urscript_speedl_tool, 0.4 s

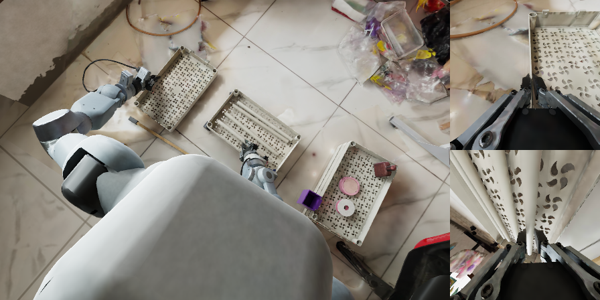R 87 1113 218, -12 78 62, -54 47 -70, 17. L -320 1159 545, 44 67 60, 80 0 -59, 7. Camera 1181, 0 99 16, 100 0 0

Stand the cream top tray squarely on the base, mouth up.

speedl(in_tool([0.000, 0.000, 0.000, 0.00, 0.00, 0.00]), a=5) # right
rq_move(180) # right
speedl(in_tool([0.025, 0.003, -0.021, 0.00, 0.00, 0.00]), a=5) # left
rq_move(255) # left
